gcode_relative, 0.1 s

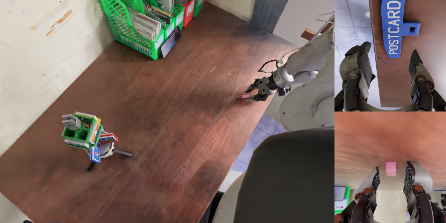R 31 -528 17, 45 21 -87, -43 90 0, 37. L 513 237 44, 1 0 -100, -21 -98 0, 52. Camera 229 -14 903, 12 -34 -93, -94 -34 0

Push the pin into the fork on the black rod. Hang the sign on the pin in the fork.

T1 G91 G1 X0.0 Y0.0 Z0.0 A0.0 B0.0 C0.0 S36.3
T2 G91 G1 X0.4 Y-0.3 Z-6.1 A0.0 B0.0 C0.0 S51.7
